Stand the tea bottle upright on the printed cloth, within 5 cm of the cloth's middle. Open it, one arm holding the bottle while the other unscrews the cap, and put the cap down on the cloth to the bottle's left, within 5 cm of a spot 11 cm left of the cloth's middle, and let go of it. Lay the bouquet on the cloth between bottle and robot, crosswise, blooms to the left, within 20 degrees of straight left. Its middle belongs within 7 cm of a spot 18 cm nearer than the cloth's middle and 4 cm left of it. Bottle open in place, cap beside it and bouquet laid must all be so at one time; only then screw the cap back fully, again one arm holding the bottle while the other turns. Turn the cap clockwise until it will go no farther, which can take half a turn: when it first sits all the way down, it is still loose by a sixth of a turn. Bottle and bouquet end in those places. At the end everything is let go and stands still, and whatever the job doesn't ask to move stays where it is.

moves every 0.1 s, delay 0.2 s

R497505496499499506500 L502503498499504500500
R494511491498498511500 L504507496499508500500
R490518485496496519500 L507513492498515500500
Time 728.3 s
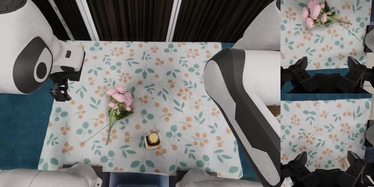C569 R568638302500600499496499400085e562554184 L444641306498600495493495400085e437553191

R486525479495494524500 L510519489497520499500
R482530476494493528500 L512525485495524499494
R478532475494493529500 L512528484495526499494
R475534475494493529500 L512530485495527499492
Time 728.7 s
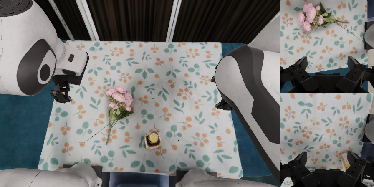C569 R567641299488599497499497400085e564554184 L446642305498600495483494402085e436553191

R474536476494493529500 L511531486496528498500
R472538476495493529500 L510531486495528498495
R471540476495494529500 L509531487495529498500
R471541477495494528500 L509531487495528498500
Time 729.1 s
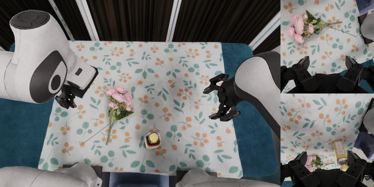C569 R562651291459591491507493401085e570553185 L451649299498599490455490411077e433553192

R471542478496495527500 L509530488495527498500
R477534485497496521500 L506525491496520499500
R478535486497497519500 L505524492496519499495
R478537487498497519500 L505524492496520499495
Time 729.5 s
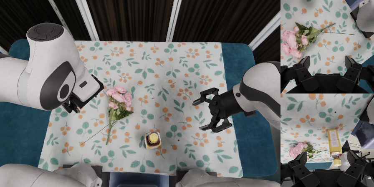C569 R555660284438577485514493401085e575551191 L454655296497599487435488425074e430553193

R479535488498497517500 L505522493496519499500
R479541486498497517500 L505523492496519498500
R478544485498498517500 L506524492496519498500
R479544485498498516500 L505523492496519498500
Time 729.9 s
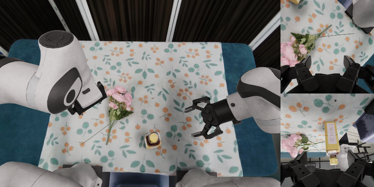C569 R548669279423561482519495402085e578548206 L457660293496599484421487440069e428552196

R479547482497497517500 L505524491496519498495
R479547480496496517500 L506524491496520498495
R482546483497496517500 L505524491496519498500
R491537489497496511500 L507526490496521497500
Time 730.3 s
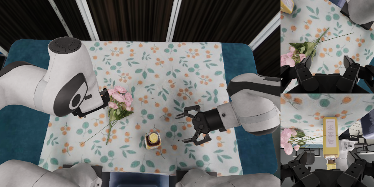C569 R540679275413545482520500402085e575547229 L459665290496598482411488456067e427551199

R498527495497497505500 L508529489495524497500
R500515501498498502500 L509531487494526496495
R498505505 L509532486494527496495
R495499506 L506525490495520497500
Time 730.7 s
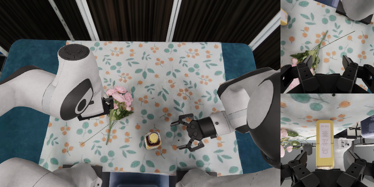C569 R537688270409535478523500403085e567552254 L462669288496598480404490473064e426550202

R494498505 L505524491495518497500
R495500502 L505522492496517497500
R496501500 L505521491496517497500
R498501499 L504518492497512498500
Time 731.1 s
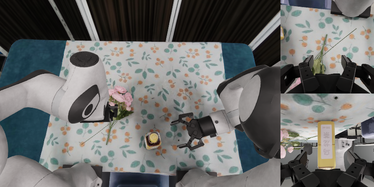C569 R537689271409534478523500403085e566554258 L465676284494597476400493497059e426548209

R500502499 L503517493497511498495
R501502499 L503516494497510498495
R501502499 L503516494497510497500
R501502499 L503516493497510497500
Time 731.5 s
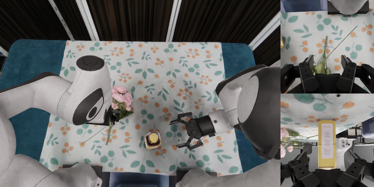C569 R536689271409534478524500403085e565554258 L467679282493597475401496510057e427547212

R501502499 L503516493496510497500
L503516493496509497500
L502513494497506498500
L502511495498503499500
